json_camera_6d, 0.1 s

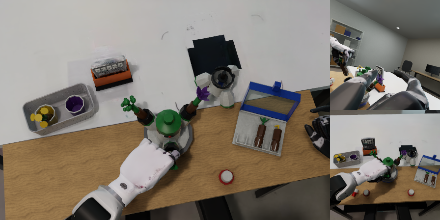R 314 21 796, -90 -38 -21, 38 -92 4, 29, tips 1 94 168, 0 142 179, -12 94 122, -29 102 125, -46 105 121. L 14 121 834, 37 7 93, 64 -74 -20, 20, tips -2 108 157, -3 154 161, 11 110 106, 31 106 108, 49 108 108. Camera 1005, 0 -35 -94
{"right": {"position": [0.314, 0.021, 0.796], "rotation": [0.214, 0.044, -0.976, 0.383, -0.923, 0.043], "gripper": 0.029, "thumb": [0.001, 0.094, 0.168], "index": [0.000, 0.142, 0.179], "middle": [-0.012, 0.094, 0.122], "ring": [-0.029, 0.102, 0.125], "little": [-0.046, 0.105, 0.121]}, "left": {"position": [0.014, 0.121, 0.834], "rotation": [-0.676, -0.664, 0.319, 0.635, -0.745, -0.204], "gripper": 0.020, "thumb": [-0.002, 0.108, 0.157], "index": [-0.003, 0.154, 0.161], "middle": [0.011, 0.110, 0.106], "ring": [0.031, 0.106, 0.108], "little": [0.049, 0.108, 0.108]}}

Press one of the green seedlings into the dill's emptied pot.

{"right": {"position": [0.314, 0.021, 0.796], "rotation": [0.215, 0.043, -0.976, 0.382, -0.923, 0.044], "gripper": 0.034, "thumb": [0.001, 0.094, 0.167], "index": [0.000, 0.142, 0.179], "middle": [-0.012, 0.094, 0.122], "ring": [-0.029, 0.102, 0.125], "little": [-0.046, 0.105, 0.121]}, "left": {"position": [0.020, 0.122, 0.841], "rotation": [-0.678, -0.667, 0.309, 0.638, -0.743, -0.204], "gripper": 0.000, "thumb": [-0.002, 0.108, 0.157], "index": [-0.003, 0.154, 0.161], "middle": [0.011, 0.110, 0.106], "ring": [0.031, 0.106, 0.108], "little": [0.049, 0.108, 0.108]}}
